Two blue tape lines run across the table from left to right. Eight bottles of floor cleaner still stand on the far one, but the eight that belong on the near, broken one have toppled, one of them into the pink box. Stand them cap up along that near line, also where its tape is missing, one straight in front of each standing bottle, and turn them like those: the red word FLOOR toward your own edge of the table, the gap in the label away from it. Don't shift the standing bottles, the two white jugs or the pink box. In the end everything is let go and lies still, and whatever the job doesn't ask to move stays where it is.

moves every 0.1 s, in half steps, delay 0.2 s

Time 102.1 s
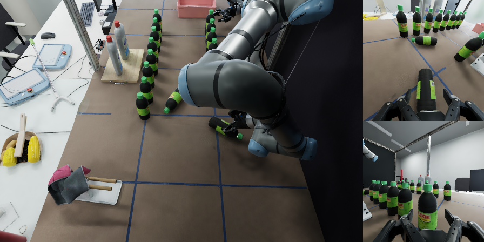C554 R557718647414504449449500586088 L555725410456578545556485581088

hold
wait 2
L506522497498498499500
L514572496
L518618509
L514628521501500498500
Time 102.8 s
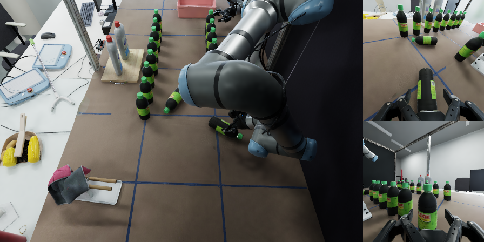C554 R557718647414504449449500586088 L556727409456578545556485581088

L509602525
L503566524
L500536518
L500518509
L500508504
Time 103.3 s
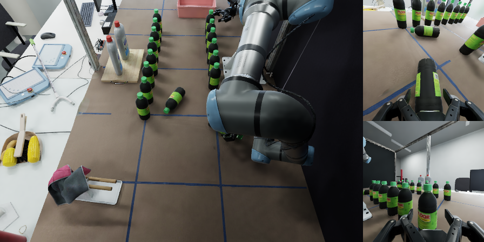C554 R557718647414504449449500586088 L558742411457578545556485581088

hold
hold
hold
hold
hold
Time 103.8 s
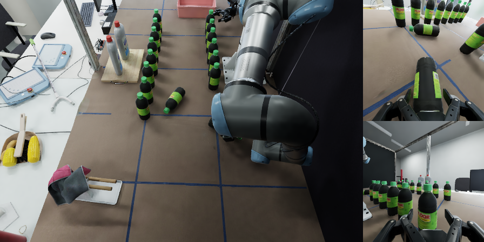C554 R557718647414504449449500586088 L557743412457578545556484581088

hold
hold
hold
hold
L500500500499500502460
L500500500499500502460
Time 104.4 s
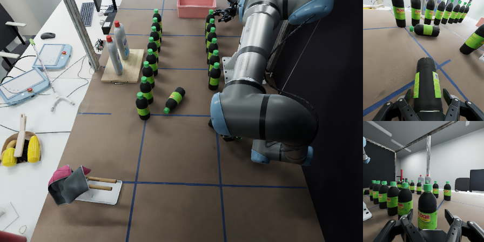C554 R557718647414504449449500586088 L558743412457578545556484581088

L500500500500500500460
hold
L500500500502500501460
L500500500500500500460
L500500500500500500460
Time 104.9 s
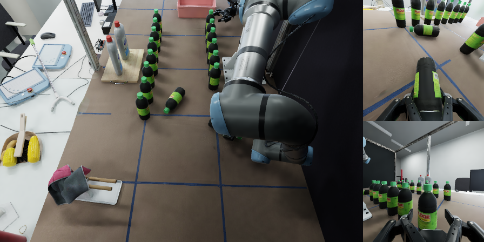C554 R557718647414504449449500586088 L558743412456578545556485581066

L499500502500500500460
L501500503
L499496506498500499490
L495484518490504497490
L488462532481508492490
L479436543470510489490
L475406548462512482490
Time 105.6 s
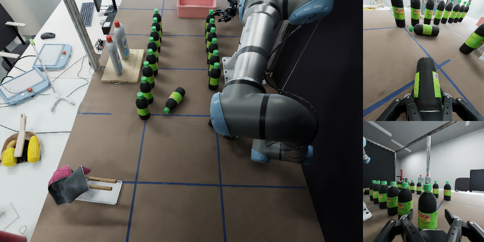C554 R557718647414504449449500586088 L558742413458579544557486581066

L472382549457510478490
L476366542458508476490
L481366533463506476490
L488386523470504480490
L493418514480502487490
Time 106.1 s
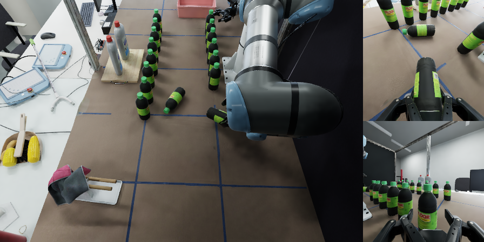C554 R557718647414504449449500586088 L554727420468590529561496580066

L496450507489500492490
L496472503493500496490
L497486501
L498492499
L498496499
